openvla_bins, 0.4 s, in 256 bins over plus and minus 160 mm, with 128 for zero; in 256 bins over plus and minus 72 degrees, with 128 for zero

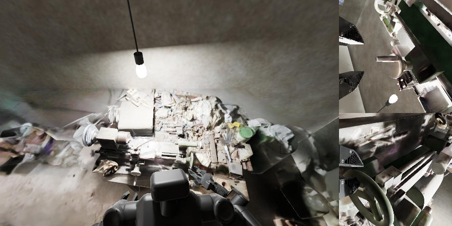R 159 402 1024, -71 -32 63, 49 -87 10, 19. L -233 509 880, 48 -87 11, -75 -48 -46, 51. Camera 1161, -1 -62 -78

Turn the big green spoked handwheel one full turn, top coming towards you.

128 126 146 162 147 111 34 128 128 128 128 128 128 119
